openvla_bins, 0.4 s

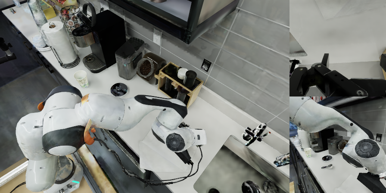R 274 198 901, 48 9 87, -65 -63 42, 86. Camera 956, 0 -58 -81

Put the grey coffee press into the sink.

113 99 144 131 129 123 238
